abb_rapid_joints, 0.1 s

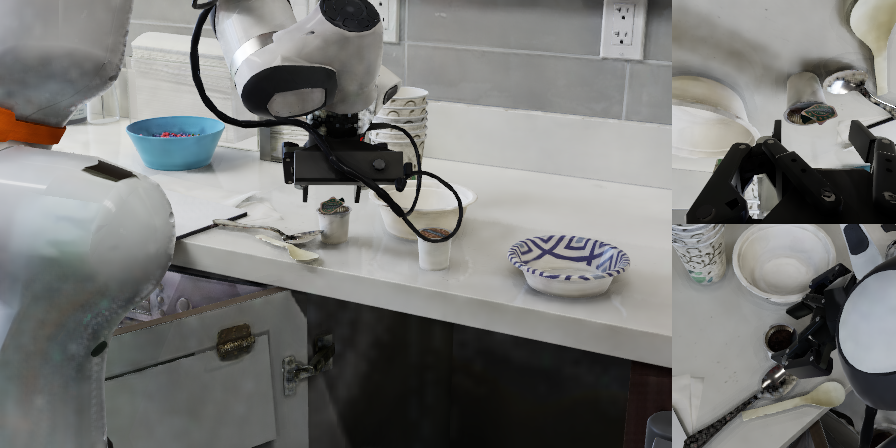R joints 3 22 9 -116 55 166 -75, 694 134 71, 48 35 -80, -55 83 3, 68. Camera -520 -567 491, 82 47 -31, 50 -87 0
MoveAbsJ [2.9,22.1,9.3,-116.4,55.5,166.4,-74.7], vmax, fine, tool0;
g_MoveTo 67.9;

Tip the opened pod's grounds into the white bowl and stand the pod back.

MoveAbsJ [2.5,27.1,11.1,-113.1,57.6,170.2,-77.5], vmax, fine, tool0;
g_MoveTo 68.2;
